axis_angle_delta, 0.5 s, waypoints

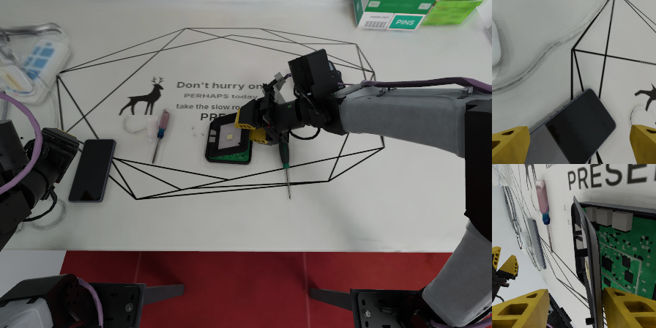R 360 14 71, 5 85 -53, -8 -52 -85, 38. L 267 392 100, 66 36 -66, 73 -53 43, 70. Camera 54 2 555, 41 1 -91, 2 -100 0

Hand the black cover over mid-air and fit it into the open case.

right position: -1.0 -1.0 -3.0; rotation: -0.97 0.16 0.16 16.0; gripper: 3.9
left position: -1.4 6.4 -0.3; rotation: 0.70 0.46 0.55 24.8; gripper: 7.1
